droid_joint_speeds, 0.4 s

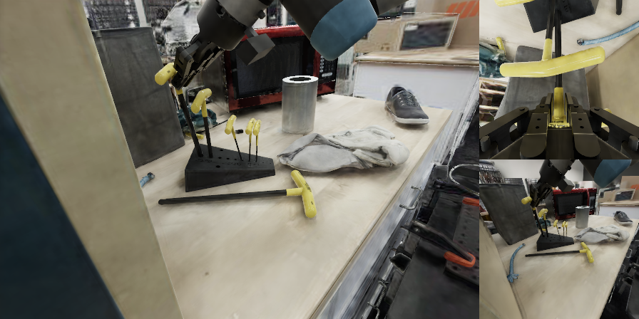R joints -160 -63 88 -164 -89 177, 705 399 218, 70 27 -66, -39 92 -3, 15. Camera 295 643 293, 65 -59 -49, -70 -71 -7

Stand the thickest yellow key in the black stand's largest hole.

[-0.03, -0.03, 0.20, -0.32, 0.05, 0.02, 1.00]
